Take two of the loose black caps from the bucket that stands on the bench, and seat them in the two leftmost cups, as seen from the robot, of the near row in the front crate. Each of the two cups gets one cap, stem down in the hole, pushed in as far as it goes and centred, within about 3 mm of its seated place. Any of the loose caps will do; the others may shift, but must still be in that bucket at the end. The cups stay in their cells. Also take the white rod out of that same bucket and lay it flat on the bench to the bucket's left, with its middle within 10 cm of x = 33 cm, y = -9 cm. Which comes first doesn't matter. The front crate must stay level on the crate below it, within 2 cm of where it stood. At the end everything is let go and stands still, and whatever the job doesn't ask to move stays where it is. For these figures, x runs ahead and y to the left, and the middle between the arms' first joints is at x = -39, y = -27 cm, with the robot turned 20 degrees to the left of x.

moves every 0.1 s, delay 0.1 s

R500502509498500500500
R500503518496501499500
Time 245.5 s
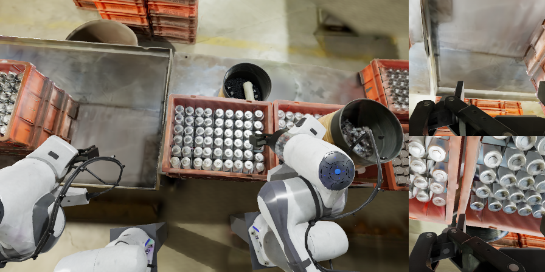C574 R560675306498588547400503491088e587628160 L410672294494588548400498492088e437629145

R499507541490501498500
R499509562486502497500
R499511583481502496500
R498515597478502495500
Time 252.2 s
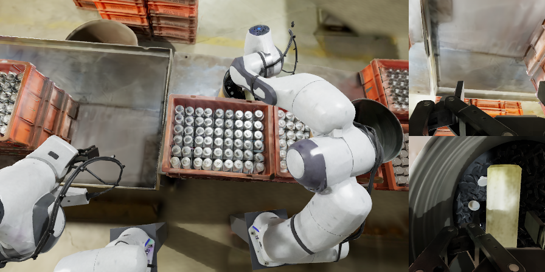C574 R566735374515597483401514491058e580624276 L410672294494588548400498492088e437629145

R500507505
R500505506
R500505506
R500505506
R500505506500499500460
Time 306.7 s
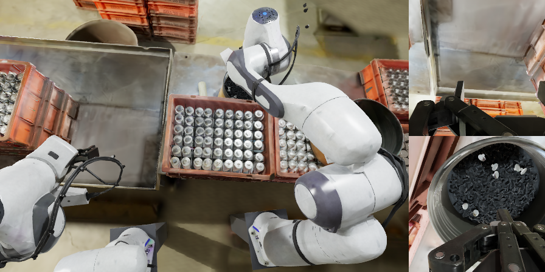C574 R555704373510599501463503593000e577611258 L410672294494588548400498492088e437629145

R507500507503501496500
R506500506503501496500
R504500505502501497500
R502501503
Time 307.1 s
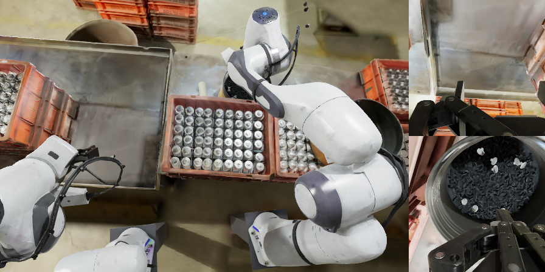C574 R556703374512599503464502593000e577611258 L410672294494588548400498492088e437629145

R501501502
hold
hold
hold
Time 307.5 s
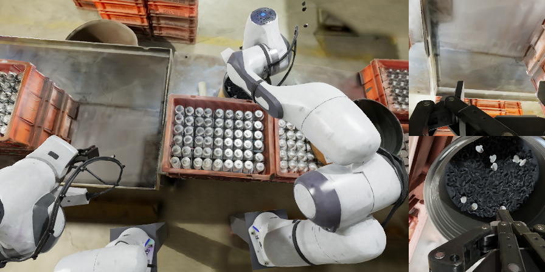C574 R557704374514599503464502593000e577611258 L410672294494588548400498492088e437629145

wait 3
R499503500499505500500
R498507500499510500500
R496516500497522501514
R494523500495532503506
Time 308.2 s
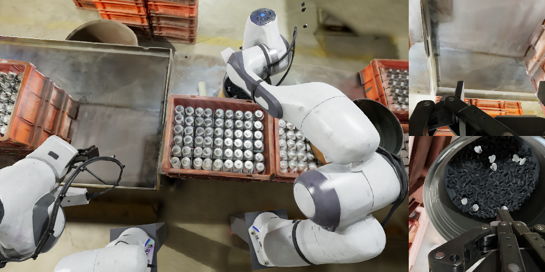C574 R557705374514599503471501596000e576612259 L410672294494588548400498492088e437629145

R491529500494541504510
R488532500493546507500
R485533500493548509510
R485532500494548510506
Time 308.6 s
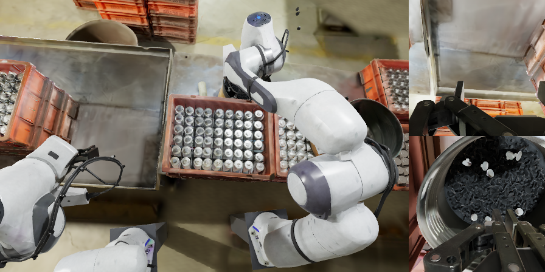C574 R555715375510599494518504598011e575616265 L410672294494588548400498492088e437629145

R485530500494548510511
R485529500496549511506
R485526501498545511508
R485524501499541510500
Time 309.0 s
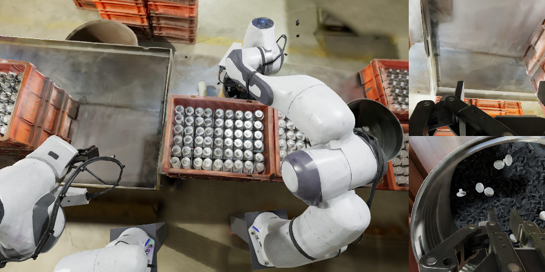C574 R553725376498599489562509578022e575619270 L410672294494588548400498492088e437629145

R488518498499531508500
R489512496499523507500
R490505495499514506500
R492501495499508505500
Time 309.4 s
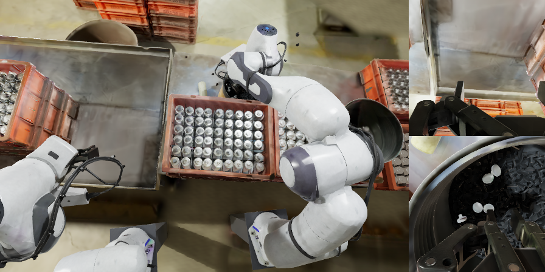C574 R552731376492599491580512559025e575621272 L410672294494588548400498492088e437629145

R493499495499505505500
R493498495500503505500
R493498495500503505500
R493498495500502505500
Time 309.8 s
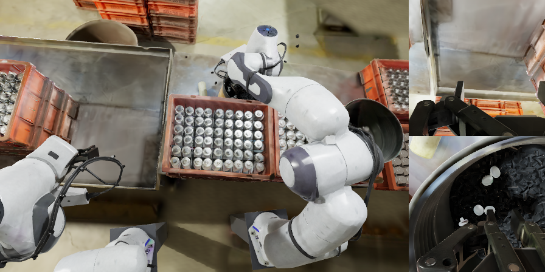C574 R551731376490599491582513556025e575621272 L410672294494588548400498492088e437629145

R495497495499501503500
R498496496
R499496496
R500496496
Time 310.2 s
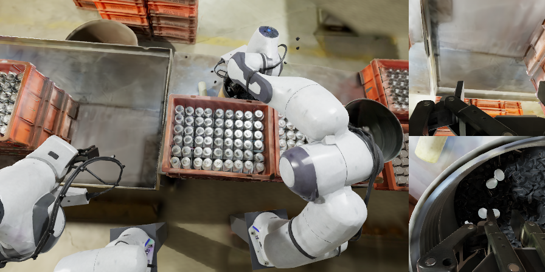C574 R550732376488599491582515555025e575621272 L410672294494588548400498492088e437629145

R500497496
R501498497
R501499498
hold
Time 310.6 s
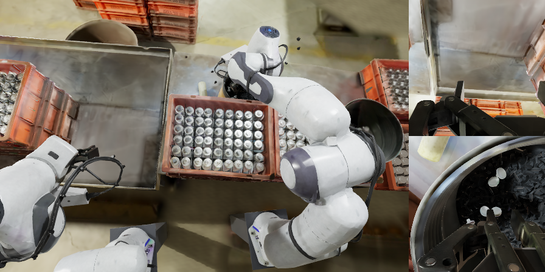C574 R550731375488599491582515555025e575620271 L410672294494588548400498492088e437629145

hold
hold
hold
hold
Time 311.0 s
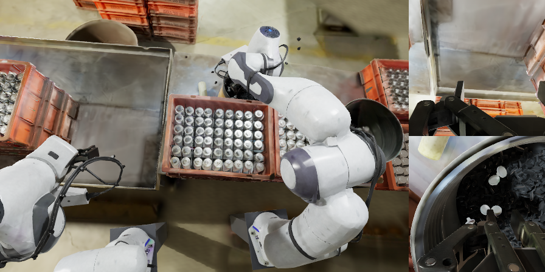C574 R550731375488599491582515556025e575620271 L410672294494588548400498492088e437629145

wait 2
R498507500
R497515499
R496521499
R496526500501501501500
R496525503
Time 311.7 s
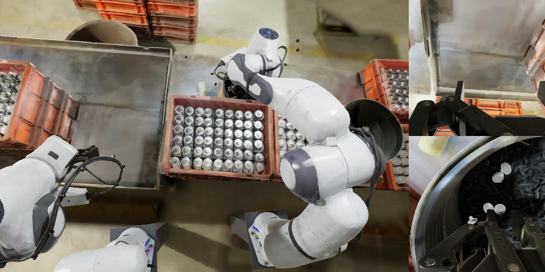C574 R549733373488599489582516556025e574620271 L410672294494588548400498492088e437629145

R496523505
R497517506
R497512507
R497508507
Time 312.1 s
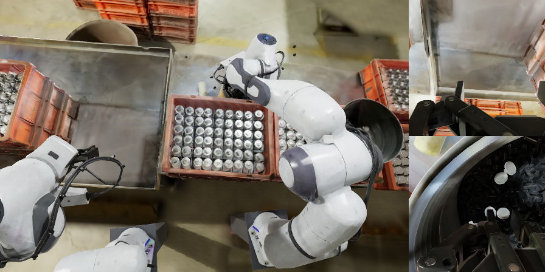C574 R549737372487599489582517555025e574621272 L410672294494588548400498492088e437629145

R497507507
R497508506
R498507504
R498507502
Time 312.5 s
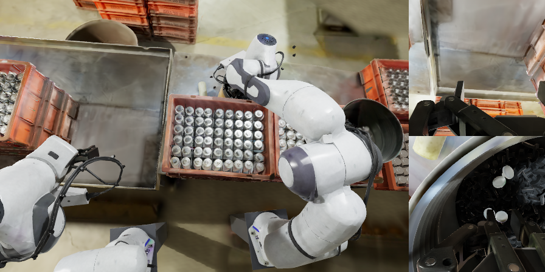C574 R549737373487599491582516555025e574621272 L410672294494588548400498492088e437629145

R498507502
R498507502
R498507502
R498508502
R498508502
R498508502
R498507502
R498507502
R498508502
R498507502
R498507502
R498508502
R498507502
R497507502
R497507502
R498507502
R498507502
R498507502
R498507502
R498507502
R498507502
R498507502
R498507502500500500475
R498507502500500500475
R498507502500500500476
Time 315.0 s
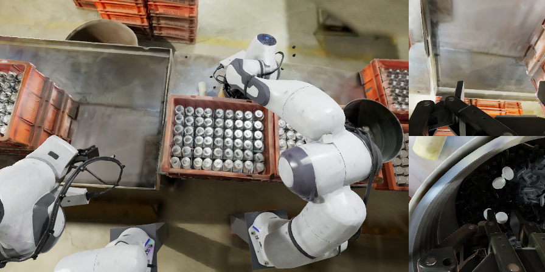C574 R549737374487599491582516555017e574621272 L410672294494588548400498492088e437629145

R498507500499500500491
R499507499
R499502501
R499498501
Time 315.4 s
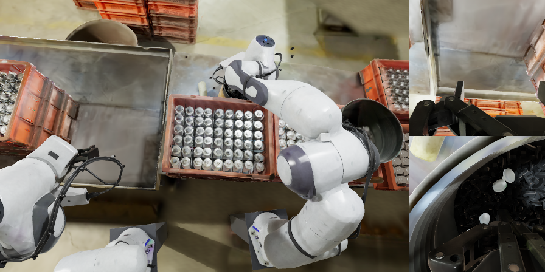C574 R548740374487599491582516555000e574622273 L410672294494588548400498492088e437629145

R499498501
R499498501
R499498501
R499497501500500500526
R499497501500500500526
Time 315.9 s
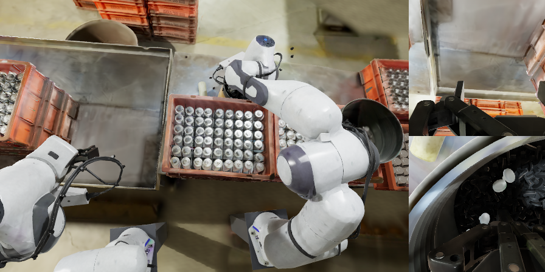C574 R548740374487599491582516555001e574622273 L410672294494588548400498492088e437629145

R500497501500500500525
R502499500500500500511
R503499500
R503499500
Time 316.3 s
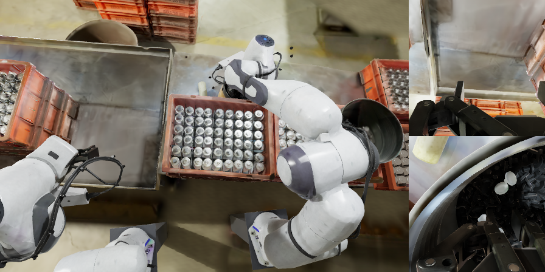C574 R547739374487599491582516555026e574622273 L410672294494588548400498492088e437629145

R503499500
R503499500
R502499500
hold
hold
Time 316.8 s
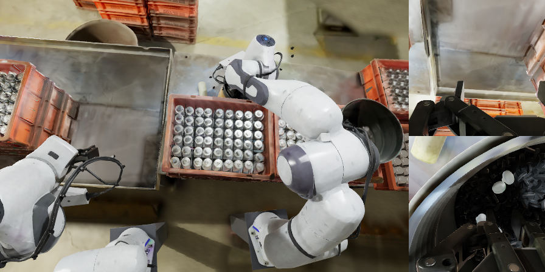C574 R548739374487599491582516555026e574622273 L410672294494588548400498492088e437629145

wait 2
R501490499
R503480499
R508471492
R512464485
R514465481
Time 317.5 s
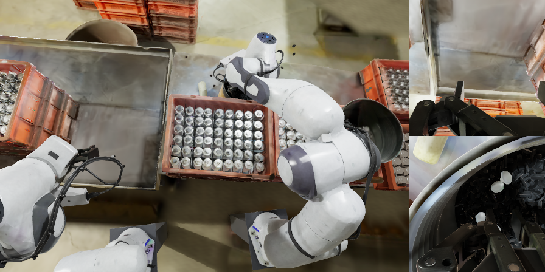C574 R549735375486599491582517555026e574621272 L410672294494588548400498492088e437629145

R514469478
R511479480
R508488483
R506494486
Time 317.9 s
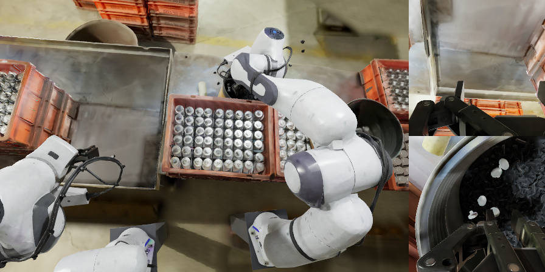C574 R551729372486599491582517555026e576618268 L410672294494588548400498492088e437629145

R506496489
R505496492
R504496495
R502496498
